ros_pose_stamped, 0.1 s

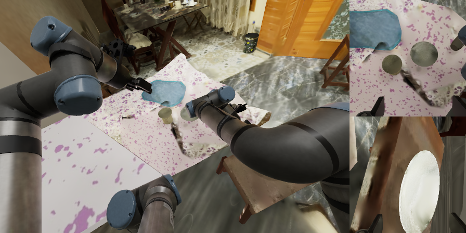R 523 -73 78, -32 -75 -57, -20 -54 82, 87. L 378 366 459, 49 0 -87, 1 -100 0, 87. Camera 70 2 785, 51 41 -75, 41 -89 -20
right_pose: {position: {x: 0.5231, y: -0.0732, z: 0.0781}, orientation: {x: 0.872, y: -0.165, z: -0.099, w: 0.451}}
right_gripper: {position: 0.0868}
left_pose: {position: {x: 0.3785, y: 0.3660, z: 0.4589}, orientation: {x: 0.967, y: 0.004, z: 0.254, w: 0.000}}
left_gripper: {position: 0.0875}

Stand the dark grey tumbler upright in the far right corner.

right_pose: {position: {x: 0.5227, y: -0.0723, z: 0.0823}, orientation: {x: 0.873, y: -0.166, z: -0.097, w: 0.448}}
right_gripper: {position: 0.0873}
